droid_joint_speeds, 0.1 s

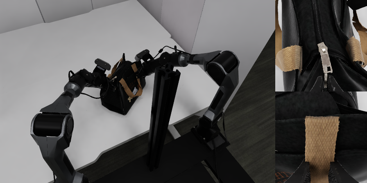R joints 14 91 -52 42 17 -41, 378 -142 153, 56 41 -73, 42 -89 -18, 18. L joints -32 96 -71 -34 34 54, 352 17 191, 32 -59 -74, -88 -47 -1, 2. Camera -274 186 937, 55 -28 -79, -45 -89 0

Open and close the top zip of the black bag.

[-0.05, 0.04, 0.04, 0.03, -0.02, 0.03, 0.66, 0.04, -0.04, 0.04, -0.08, 0.00, 0.06, 0.86]
